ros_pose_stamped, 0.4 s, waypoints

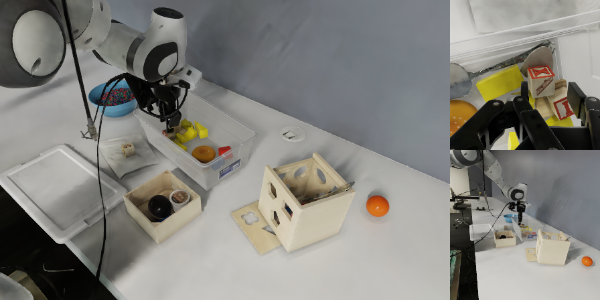R 596 271 72, 0 18 -98, 33 93 17, 46. Camera 89 -397 661, 58 50 -64, 65 -76 -1
pose: {position: {x: 0.5960, y: 0.2714, z: 0.0715}, orientation: {x: -0.169, y: -0.981, z: -0.090, w: 0.014}}
gripper: {position: 0.0462}

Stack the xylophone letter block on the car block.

pose: {position: {x: 0.5959, y: 0.2715, z: 0.0603}, orientation: {x: -0.135, y: -0.985, z: -0.083, w: 0.072}}
gripper: {position: 0.0468}
